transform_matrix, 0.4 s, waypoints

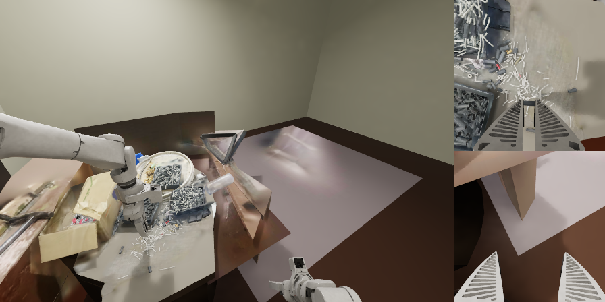R 432 -216 -152, 50 2 -87, 1 -100 -2, 119. L 511 348 74, 0 -1 -100, -96 -29 0, 21. Base. Camera 40 23 698, 87 1 -49, 1 -100 0
right matrix: 0.867 0.008 0.498 0.432 -0.003 -1.000 0.022 -0.216 0.498 -0.021 -0.867 -0.152; gripper: 0.119
left matrix: 0.293 -0.956 0.000 0.511 -0.956 -0.293 -0.005 0.348 0.005 0.001 -1.000 0.074; gripper: 0.021
base: 0.000 0.000 0.000

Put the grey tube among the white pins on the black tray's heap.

left matrix: 0.190 -0.968 0.162 0.574 -0.982 -0.183 0.057 0.373 -0.026 -0.170 -0.985 0.079; gripper: 0.017
base: 0.000 0.000 0.001
